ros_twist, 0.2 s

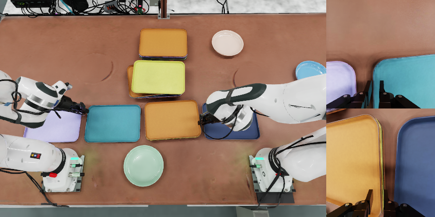R 198 -188 52, -4 42 -91, 4 -91 -42, 22. L 270 446 37, 1 -45 -89, 2 -89 45, 17. Camera -102 10 1043, 36 1 -93, 0 -100 -1

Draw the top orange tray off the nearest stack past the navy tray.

right_twist: {linear: {x: -0.008, y: 0.011, z: -0.032}, angular: {x: 0.00, y: -0.02, z: 0.00}}
right_gripper: {position: 0.022}
left_twist: {linear: {x: -0.001, y: 0.006, z: 0.007}, angular: {x: 0.00, y: -0.01, z: 0.00}}
left_gripper: {position: 0.017}
